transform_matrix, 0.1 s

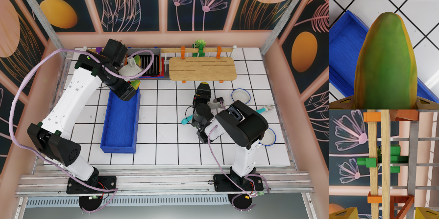R 391 -177 143, 98 -20 4, 4 -1 -100, 44. L 305 144 255, 26 -21 -94, -73 -68 -5, 34. Camera -164 1 945, 48 0 -88, -1 -100 0
right matrix: -0.201 0.035 0.979 0.391 -0.980 -0.006 -0.201 -0.177 -0.001 -0.999 0.036 0.143; gripper: 0.044
left matrix: 0.631 -0.731 0.260 0.305 -0.703 -0.681 -0.207 0.144 0.328 -0.052 -0.943 0.255; gripper: 0.034

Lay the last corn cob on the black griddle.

right matrix: -0.201 0.035 0.979 0.391 -0.980 -0.006 -0.201 -0.177 -0.001 -0.999 0.036 0.144
left matrix: 0.733 -0.536 0.419 0.350 -0.506 -0.841 -0.191 0.122 0.455 -0.072 -0.888 0.267; gripper: 0.023
